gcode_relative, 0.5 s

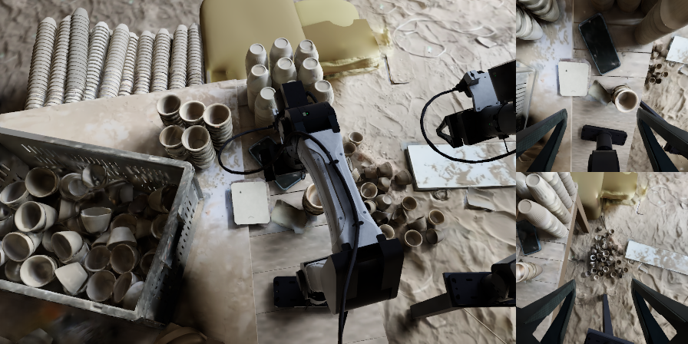R 300 -89 240, 48 15 -87, 31 -95 0, 77. L 234 266 184, 17 4 -98, 21 -98 -1, 93. Camera -140 333 914, 45 1 -89, -1 -100 -2

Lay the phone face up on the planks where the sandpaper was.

T1 G91 G1 X0.0 Y0.0 Z0.0 A0.0 B0.0 C0.0 S77.9
T2 G91 G1 X1.0 Y0.5 Z0.6 A-0.3 B-0.1 C0.1 S92.6
